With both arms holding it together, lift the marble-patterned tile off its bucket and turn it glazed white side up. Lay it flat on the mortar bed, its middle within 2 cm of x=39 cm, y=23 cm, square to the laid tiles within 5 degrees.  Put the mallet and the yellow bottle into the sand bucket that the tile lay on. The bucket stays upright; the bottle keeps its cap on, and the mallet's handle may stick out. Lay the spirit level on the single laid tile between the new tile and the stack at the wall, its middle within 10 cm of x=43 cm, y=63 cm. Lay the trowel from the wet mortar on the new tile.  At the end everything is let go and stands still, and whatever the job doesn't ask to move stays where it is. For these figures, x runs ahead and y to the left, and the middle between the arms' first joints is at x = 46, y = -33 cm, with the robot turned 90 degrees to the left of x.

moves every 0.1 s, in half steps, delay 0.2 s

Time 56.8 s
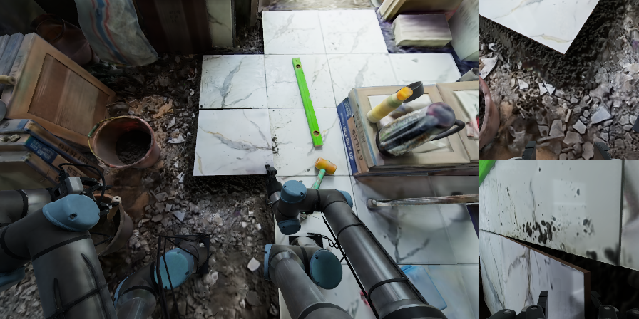C573 R527710300486560579497580439042 L387651263524595518552503414061

R500510500
R500510500
R500508502
R500504502
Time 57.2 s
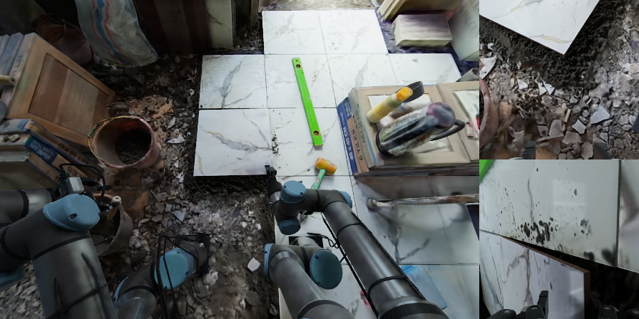C573 R527711300486560579497580439042 L387651263524595518552503414061

hold
hold
hold
R502502500500504498500 L489502494500498498500
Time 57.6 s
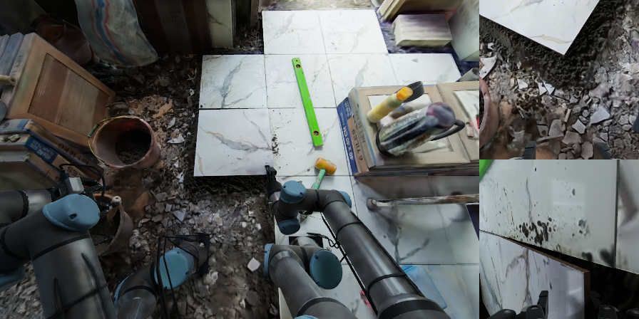C573 R527712300486560579497579439042 L387651263524595518552503414061

R504504497499506496500 L477506486500496498500
R505506497499510494500 L442516465499488496500
R507506496500514492500 L413526444501482496500
R509508492500518490500 L374538419501472494500
R508510490500522488500 L343548399502466491500
R507512482497524486500 L337550392502464491500
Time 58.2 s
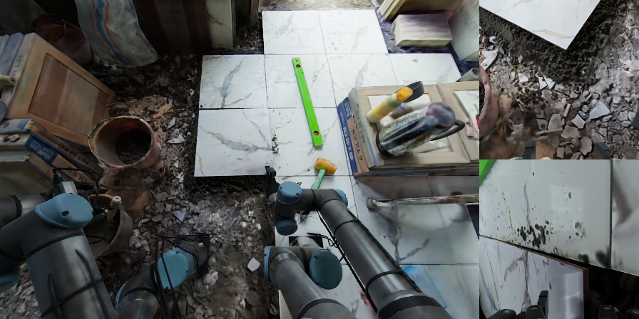C573 R528712299491560579496579439042 L381653259525595518555502417061

R507516474497524486500 L339550392502466491500
R505514464498520488500 L370540410503472493500
R503512456498514490500 L396532429503478495500
R502510459499508494500 L431520453502486498500
